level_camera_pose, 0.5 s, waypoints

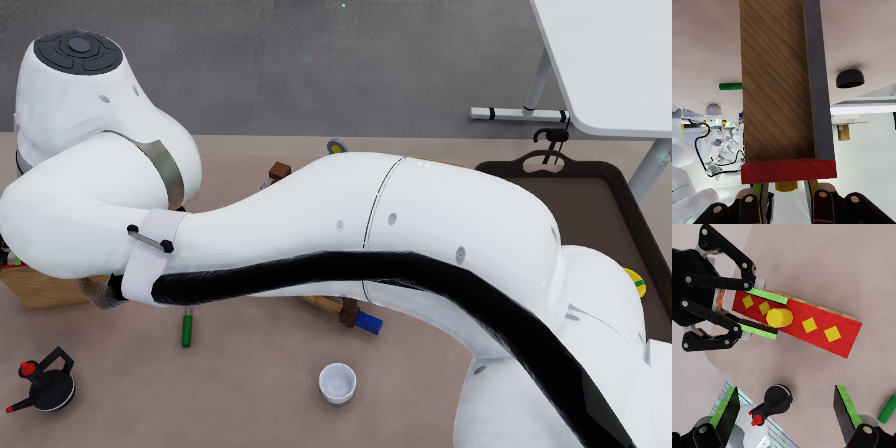R -370 554 398, -44 90 2, 80 39 46, 88. L -436 596 444, 89 42 15, -17 0 99, 36. Camera 743, 0 78 63, 100 0 0
R408638350456590502580539546088 L391649361589542515483500599036

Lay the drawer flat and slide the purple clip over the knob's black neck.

R446628369460591495591541508042 L378636360583556502503492600036
